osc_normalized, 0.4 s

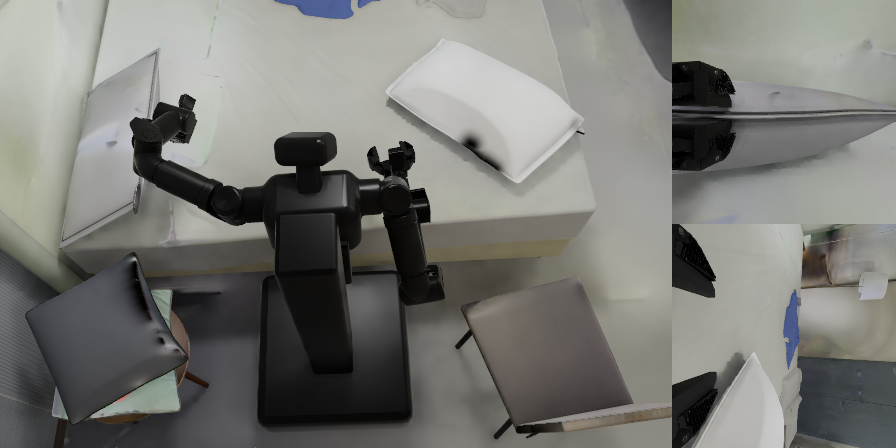R 381 -234 215, 96 13 -24, 14 -99 2, 82. L 526 629 200, 44 76 -48, 1 -54 -84, 16. Camera -817 -131 1953, 46 4 -89, -3 -100 -6

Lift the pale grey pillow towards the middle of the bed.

[0.000, 0.000, 0.000, 0.000, 0.000, 0.000, -1.00, 0.005, 0.028, 0.140, -0.091, -0.007, 0.001, 1.00]
